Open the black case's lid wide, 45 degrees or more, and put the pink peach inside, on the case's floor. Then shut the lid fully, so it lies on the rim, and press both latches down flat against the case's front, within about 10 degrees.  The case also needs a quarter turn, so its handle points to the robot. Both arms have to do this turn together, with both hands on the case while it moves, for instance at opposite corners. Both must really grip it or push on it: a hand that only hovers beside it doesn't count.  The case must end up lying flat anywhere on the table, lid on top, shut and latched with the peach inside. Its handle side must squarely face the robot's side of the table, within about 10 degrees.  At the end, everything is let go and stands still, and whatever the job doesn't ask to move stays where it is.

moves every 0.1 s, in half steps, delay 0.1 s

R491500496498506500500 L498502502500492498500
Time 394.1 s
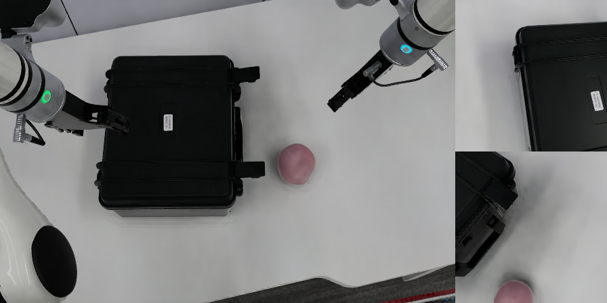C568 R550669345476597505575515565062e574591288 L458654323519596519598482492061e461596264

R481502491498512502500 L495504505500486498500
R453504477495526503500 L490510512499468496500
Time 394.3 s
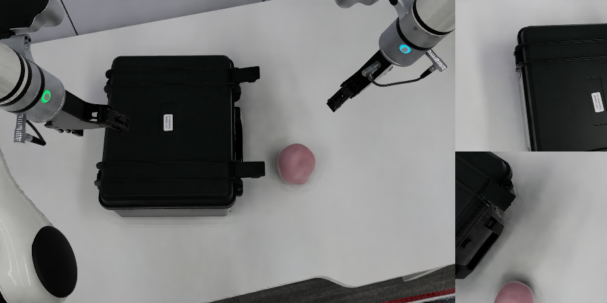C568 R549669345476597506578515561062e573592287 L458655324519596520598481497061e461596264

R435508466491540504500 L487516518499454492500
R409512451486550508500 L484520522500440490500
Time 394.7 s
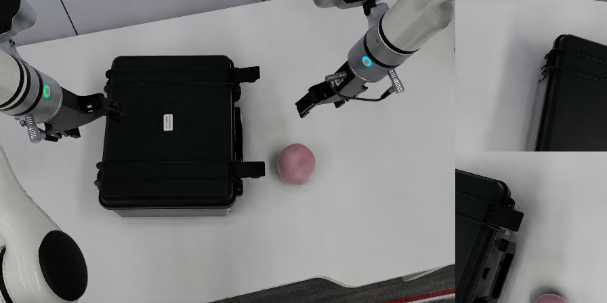C568 R537670339475597507593522531062e566598281 L455658328516595526591476532061e463597263

R412508456489540506500 L479524525500428490500e506512491
R441506469493528505500e483514479 L477524526500430490500
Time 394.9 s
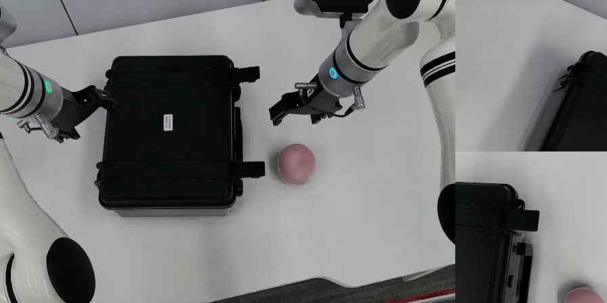C568 R528671334474596507596525512062e560600278 L453660330512595530578472556061e464599261

R461502481498516502500e504512491 L479526525498430489500
R485502493498508502500 L481524525500430488500
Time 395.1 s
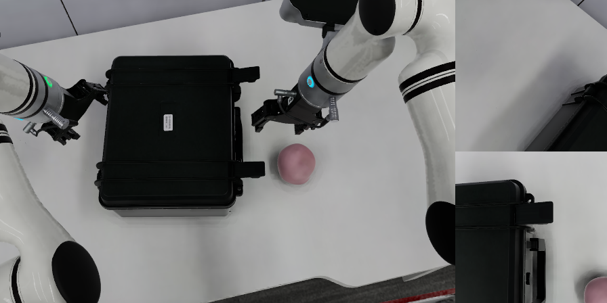C568 R522671331474596507597525503062e558601276 L450662333508594532559470575061e465599261

L481522527500430490500
L482522521499438492500
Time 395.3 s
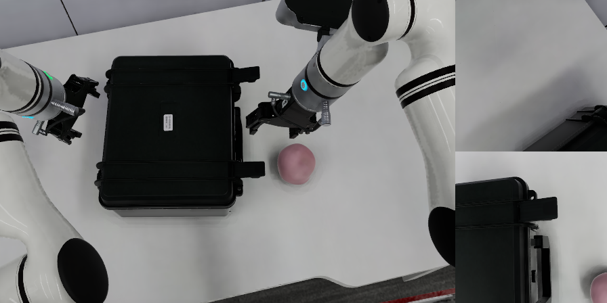C568 R521672331474596507597526501062e559601276 L447666336502594533528468590061e467598262

L484516522501448492500
Re521504506 L489512514499466494500e489494504
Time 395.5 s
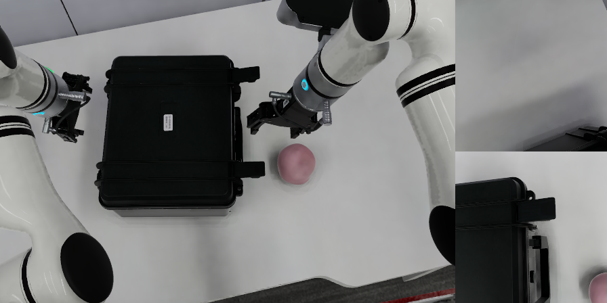C568 R521672331474596507597526501062e559601276 L446667338499594533514467593061e468597262

Re525504507 L492506509498480498500e485496503
R506502501 L493500505500490500500
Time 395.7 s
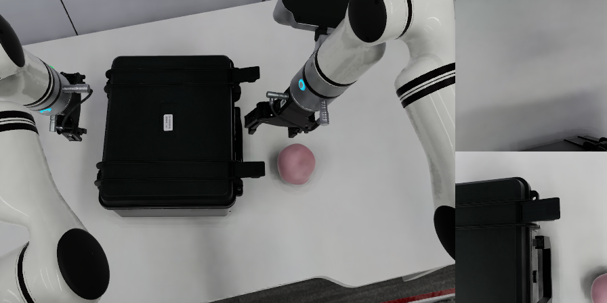C568 R520671331474596507596526502062e561601277 L445668339497594533501467595061e467597263

R508502501
hold
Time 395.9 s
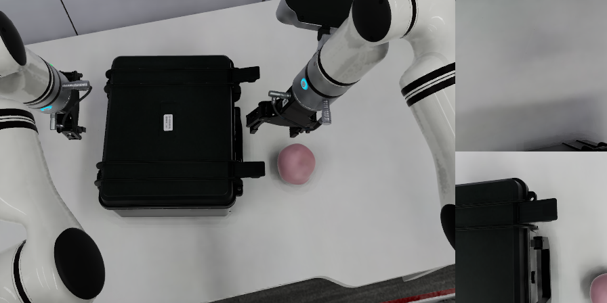C568 R521672331474596507597526501062e562601277 L445668339496594533500467595061e466597263

hold
hold
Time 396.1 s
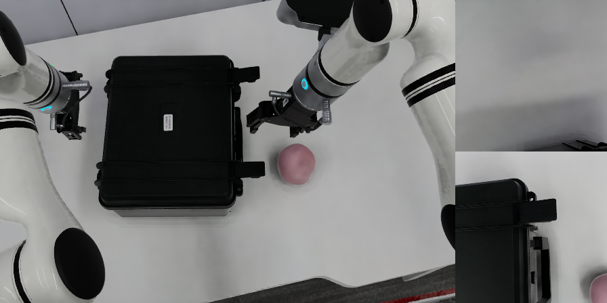C568 R521672331474596507596526501062e562602277 L445668339496594533500467595061e466597263

R500510500 L500510500
R498520500 L502520500
R496542499 L504542499
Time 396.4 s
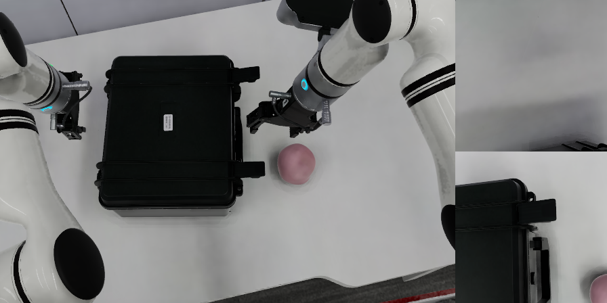C568 R521673331474596507597526501062e562602277 L445669340496594533500467594061e466597263

R492560497 L508558499
R493568495e513506498 L509566497
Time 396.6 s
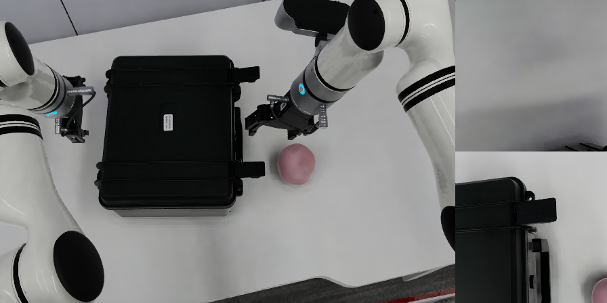C568 R520679332474596508596526501062e562602277 L446676340496594533500467594061e466598262

R491566494e514502502 L508564499
R490544500 L512544500502502500500
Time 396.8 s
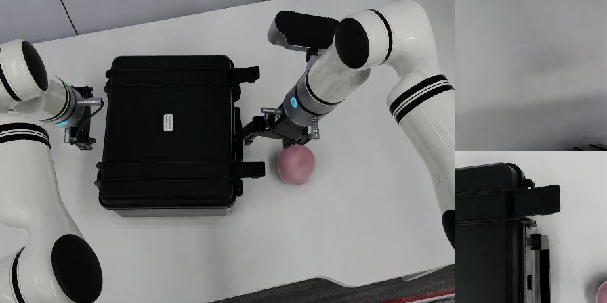C568 R519684331474596507597526502062e563602277 L447681339496594533500467595061e465598262

R483526503 L518524501e499510492
R473508503 L524510502
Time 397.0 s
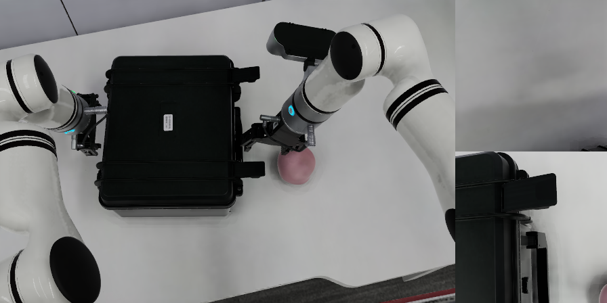C568 R518689330474596507597526501062e563601277 L448685339496594533500467594061e465599261

R475500504 L525504498
R483498493498504502500 L514500502500504502500
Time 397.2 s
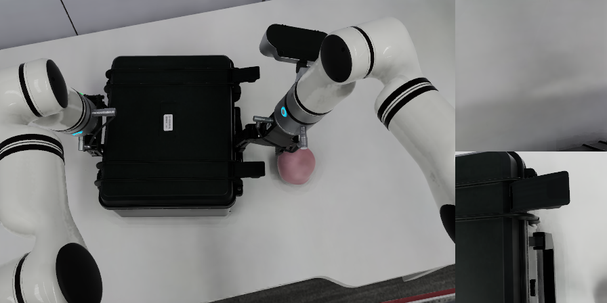C568 R516689331474596507597526501062e561600278 L450686339496594533500467594061e465599261

R489498484494508501500e506502501 L505500505501510504500
R484498465487514502500 L506498509503518507500
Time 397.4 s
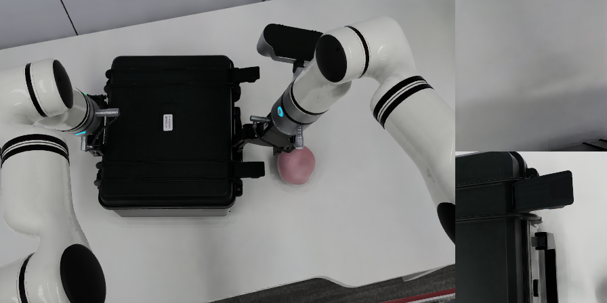C568 R515689330476597506597525498061e561599278 L450685340495594534504467594061e466600261

R480496452483520505500 L508498514505524507500
R472500438486528510500 L513498517506534511500e489508494
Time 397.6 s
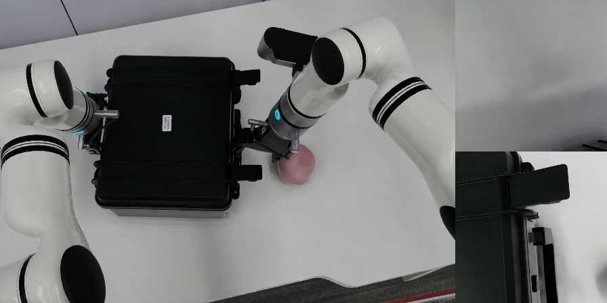C568 R514689326475597503596525489061e562601277 L449685341494593536514465593061e465600260

R462504426491534515500 L515498519506540513500
R452506414491538519500 L521500518506544513500
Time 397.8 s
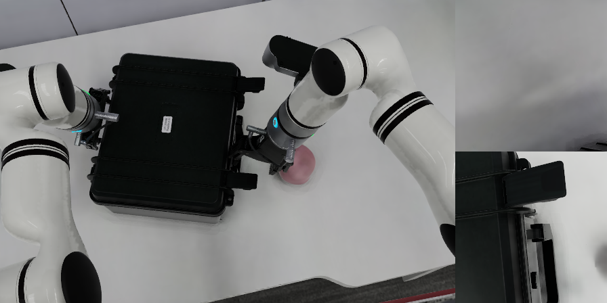C568 R512689320474596505594527477061e565606273 L449684344494592539530464589061e464601260

R447504411486540524500 L527500519505544515500
R451502424488540522500 L534502516505544515500
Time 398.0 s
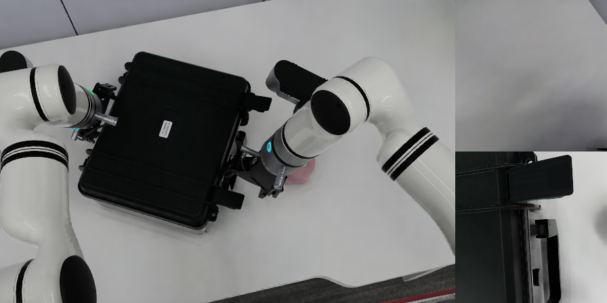C568 R509690312469595504589530465061e569610269 L450684345494591541542465584061e464601259

R448500428488540524500 L538502513505546515500
R447496436486538522500 L545504508503544515500
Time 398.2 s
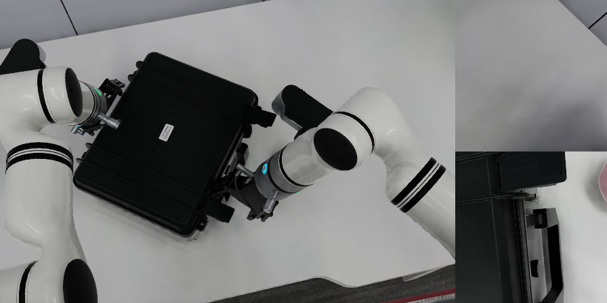C568 R503691302462592505578535448061e574614263 L453683348495589546562467571061e464602259

R445494441486538520500 L550506507501542514500
R442492449485538518500 L556506504501542514500e497504495
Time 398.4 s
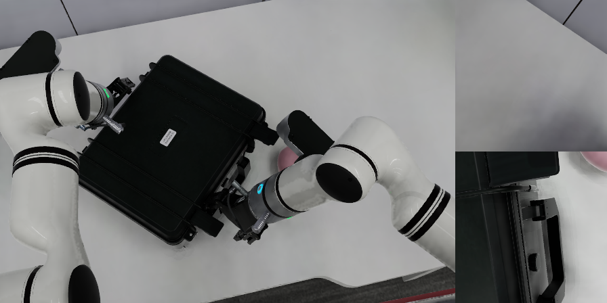C568 R500691297458591505570536438061e576615261 L455683350496588547571469563061e465602258

R443490455485538518500 L561506501500542514500e497506495
R442486463485538514500 L560508494498542514500
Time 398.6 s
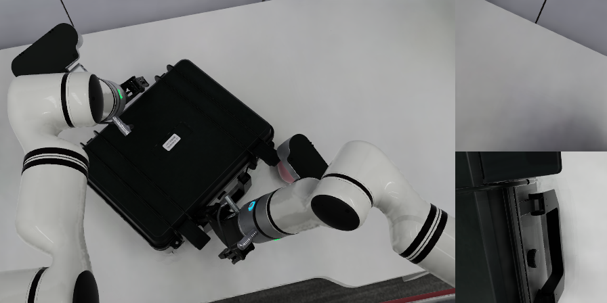C568 R493691290454589506556534424061e577616259 L462682352498587550584474548061e465602258

R443484467484540511500e494490521 L563508491498540514500
R443482476484536507500 L570508486498538512500
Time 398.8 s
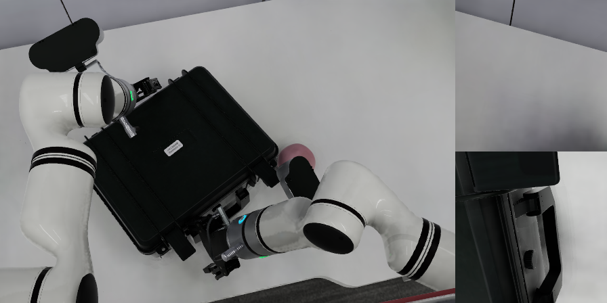C568 R488690285452588506541529414061e576616260 L466682352500587550591480535061e465602258

R448482483485536505500 L570508484496538511500
R455486490489530502500 L558512480494530509500e500498502
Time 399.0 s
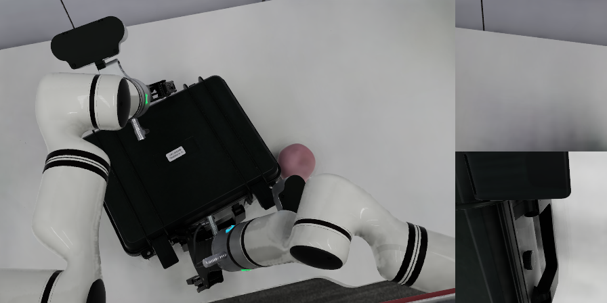C568 R485689283452587506532524408061e575615262 L471681352501586551595483526061e466603258

R463486493492524501500e470472541 L551514477493524507500e493498503
R471488501496516501500 L531514477493518505500
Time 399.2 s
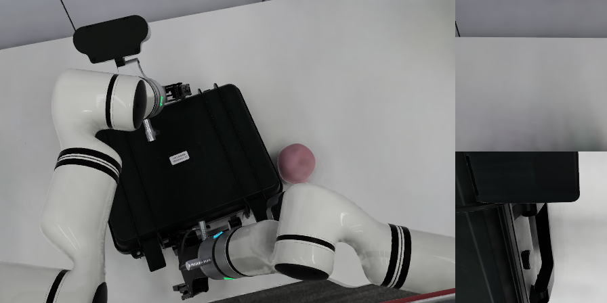C568 R481689281453588507521519404061e572613265 L477681352504586550598487516061e466602258

R481490507500510500500 L520512479493512503500
R490496508500506500500 L511512482494506501500
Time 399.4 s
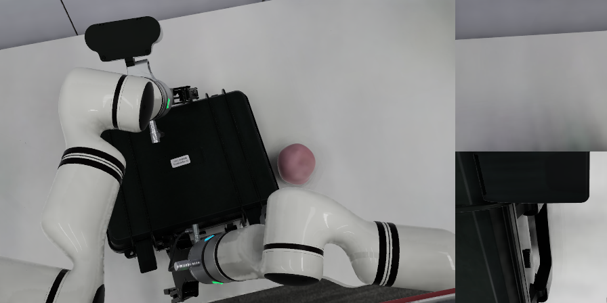C568 R478688280453588508514516402061e570611268 L479681351505587550599489510061e466602258

R496496511 L509514481494502501500
R498498510 L507514483
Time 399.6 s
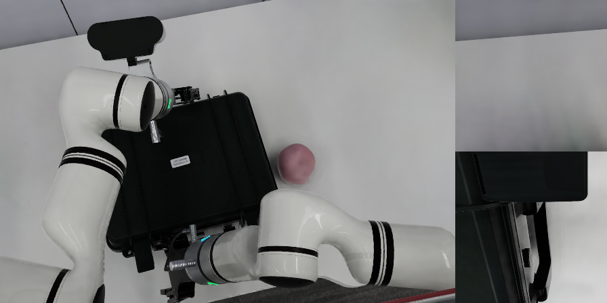C568 R478688280453588508515516402061e569610268 L479681351505587550599489509061e466602258

R498498510 L505514483
R498498510 L505514483494500499500
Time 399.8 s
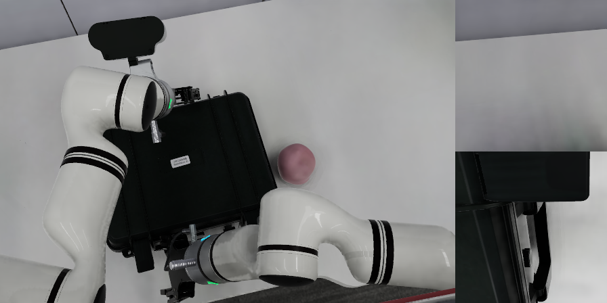C568 R478688280453588507515516402061e569610268 L479681351505587550599489509061e466602258

R498498510 L505514483494500499500
R498498510 L505514483494500499500
R498498510 L505514483
R504492503 L503504492494500499500
R509488494 L502496502494500499500
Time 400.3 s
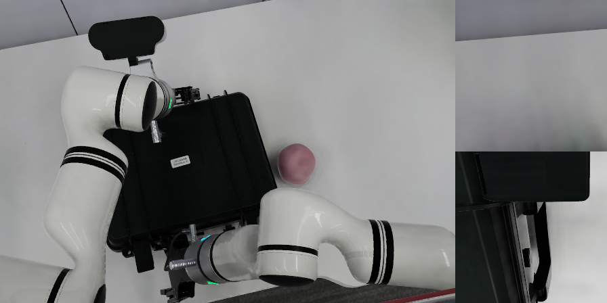C568 R478687280453588508515516402061e569610268 L479681351505587549599490509061e466601259

R527464497 L502458490496500499491
R542444501e541476542 L504420478498500500491
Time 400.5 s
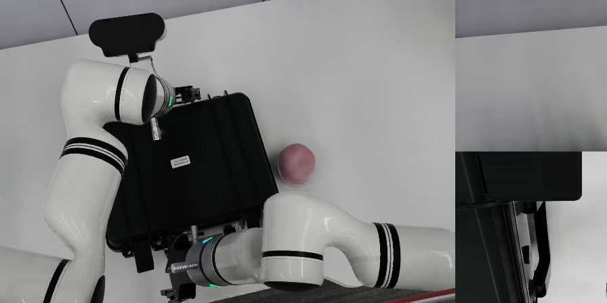C568 R479685279453588508515517403061e571610269 L480680351505588547599489509060e466601260

R564426518502502498500e557462559 L496436430494498501494e471536460
R584418529505498495500 L490468384489494502500e468550441
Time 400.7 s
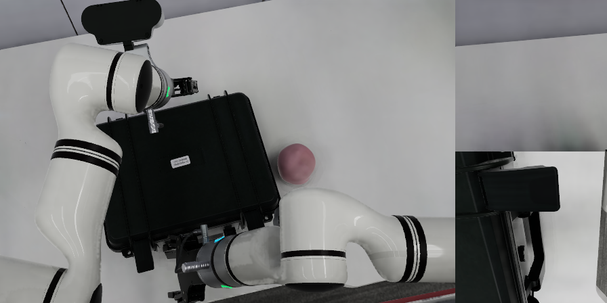C568 R483678278453588508514516402061e575608272 L480671348505588547599489510054e464603257

R604442541506500487500 L483496359485492503500
R619470542507500481500 L484502363487492506500
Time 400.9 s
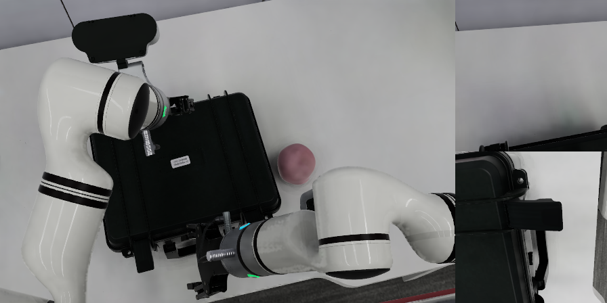C568 R492671281454589508515517403061e581604277 L479668335503590544599491513053e461608251

R626488547508500479500 L486504361485492503500
R625496551508500477500 L486502361485492503500
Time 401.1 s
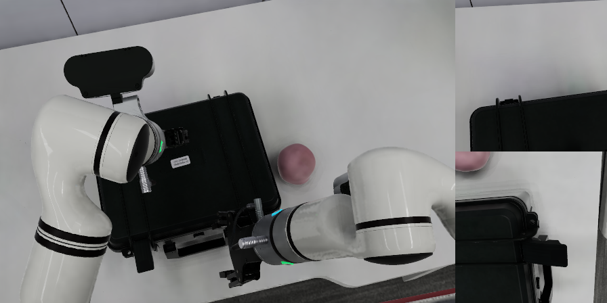C568 R506668285462592511517518403061e589600281 L477668318500592539598494516053e461614242

R613510571509502473500e544482506 L484504363487492504500
R596516586511500472500e523484506 L484504363487492504500
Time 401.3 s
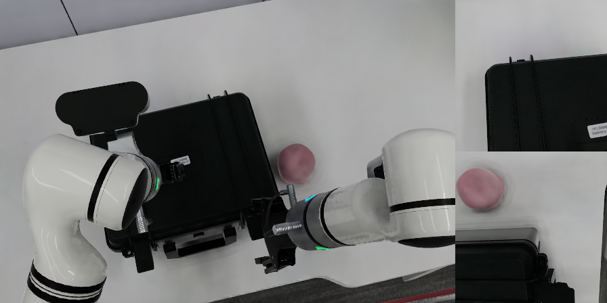C568 R518668292470594514519520404061e594598282 L476668304497594535598496519053e459617235

R565530601509502473500 L483502377487492504500e474514442
R537534612509502475500 L487500392489492504500e470508454
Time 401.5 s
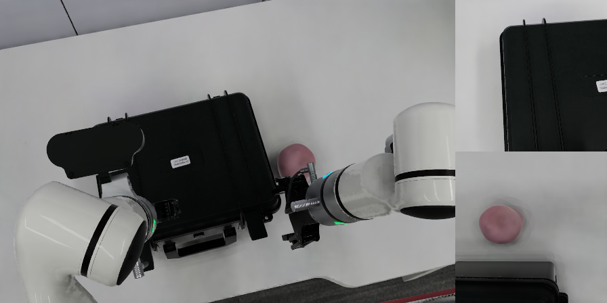C568 R524671299478596516521521404061e594596282 L474668294496595531597497522053e458618230

R511530608508502479500 L489500425493496503500
R499526587505500483500 L492502452
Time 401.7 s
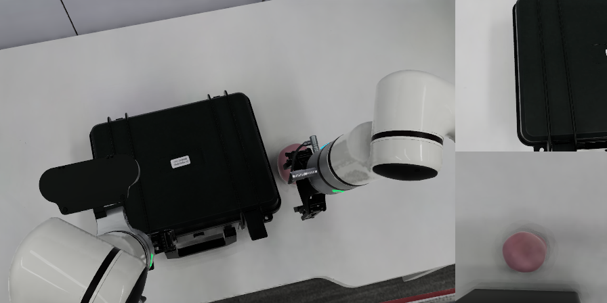C568 R529675313489597520522522405061e589593286 L473668282494596527597499524053e455619225

R492516555504498489500 L493500481
R494508535503498494500e469502501 L497500493e467490516
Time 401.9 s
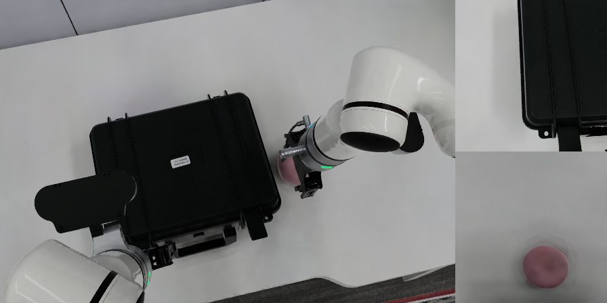C568 R529677318492598521523522405061e586592287 L473668280494596527597499525053e454619223

R493504515e485508495 Le468490521
R497502504
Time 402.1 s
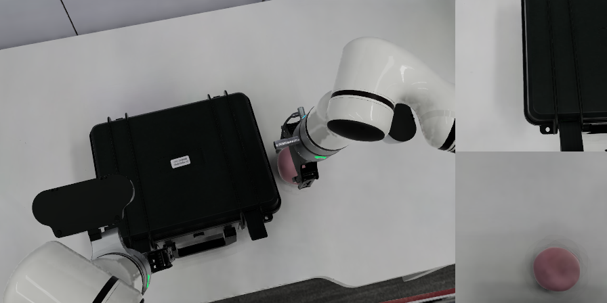C568 R528677321493597521524522406061e583592287 L473668279494596527597499526053e452619224

R499502496
hold
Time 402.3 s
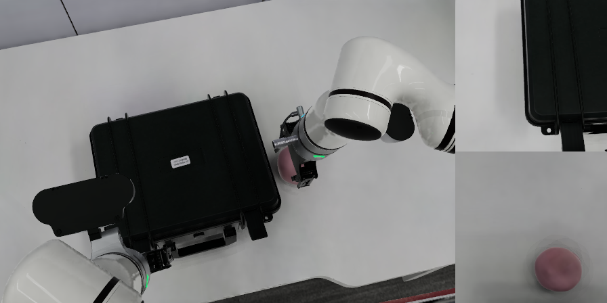C568 R528678321494597521524522406061e583593287 L473668280493596527597500525053e450618225

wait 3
R504510503 L500510500
R509522506 L500520498
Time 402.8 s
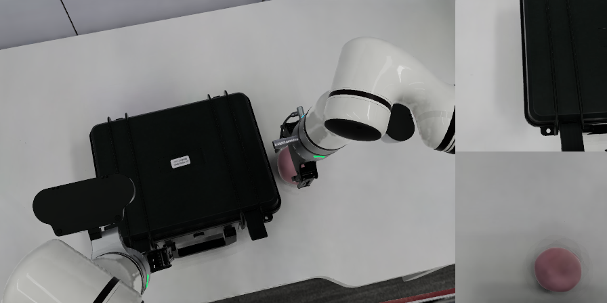C568 R528678321494597521525522406061e583593287 L473668280494596527597499525053e450618224

R524548514 L499532496e474494497
R533568518 L498540498498498502500e467490502
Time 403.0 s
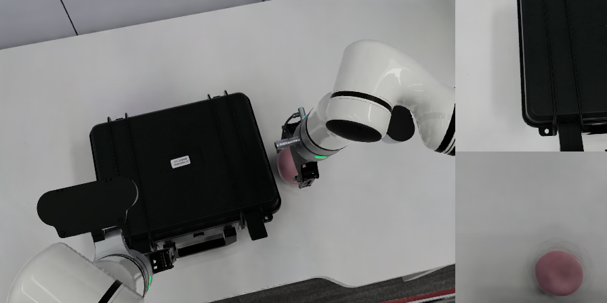C568 R530682323493597522525523406061e584595286 L474672280494596528597499526053e448618224

R529574517 L495538503
R518570515 L497534506
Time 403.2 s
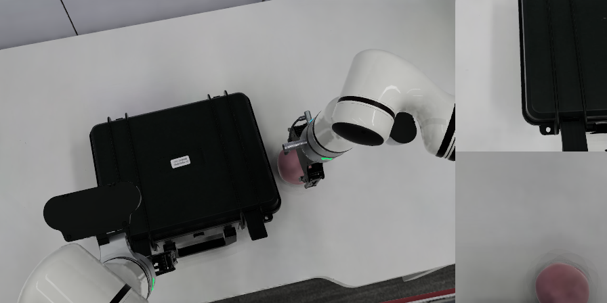C568 R533688325494597522525522406061e584596285 L473675280493596527597500525053e446617224

R502556511 L497528506
R499544508 L495524505e476490510
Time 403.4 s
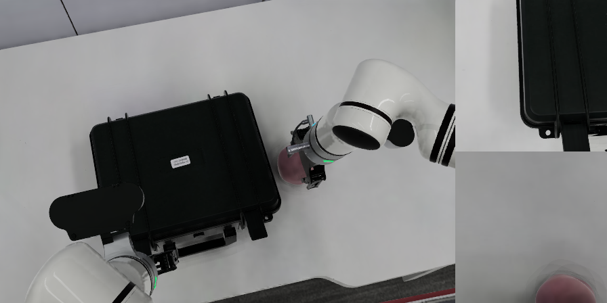C568 R535696327494597521524522406061e583598283 L473679281493596527597500525053e445617223

R493534507 L495512503500498500460e473488515
R492528509 L496504501500500502460
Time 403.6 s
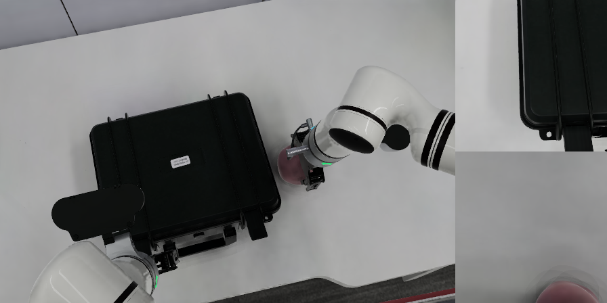C568 R534699328494597522525523406061e580599282 L473680281493596527597500526042e443616224

R493524505 L498500500500500502468
R494522501 L498500498500500500486
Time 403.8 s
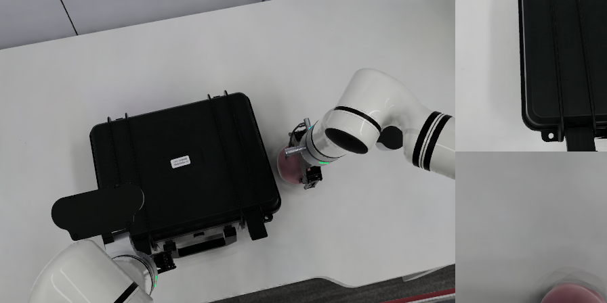C568 R534701329494597522525523406062e579600282 L473680281493596527597500526023e442616225

R496512499500500500477 L498500500500500500488e486492508
R496506497500500500477 L498500500500500500488e486494510
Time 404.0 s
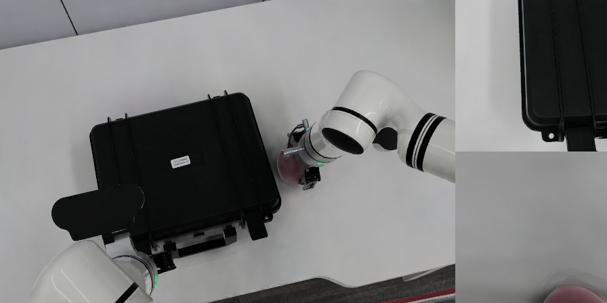C568 R534703329494597522525523406061e577600282 L473680281493596527597500526022e442615225

R496502499500500500481 L498500500500500500488
R496502499500500500481
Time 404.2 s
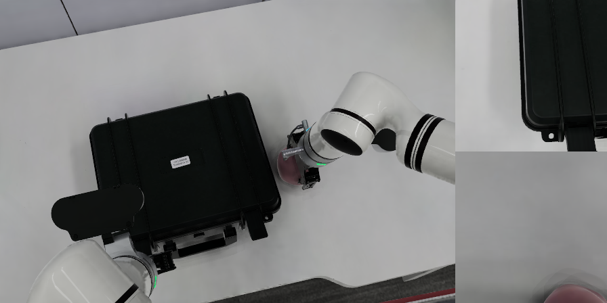C568 R534703329494597522525523406060e577600282 L473680281493596527597500525022e440615226

R498502500500500502481
R498502500
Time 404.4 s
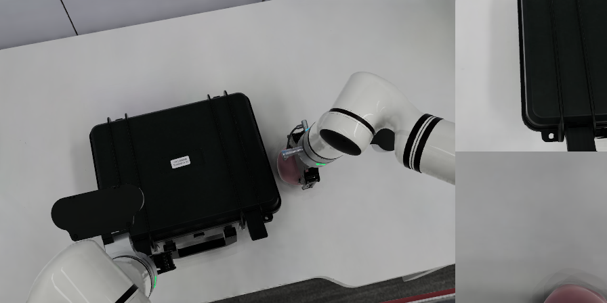C568 R534703329494597522525523406060e577600282 L473680281493596527597500525022e440615226

hold
hold
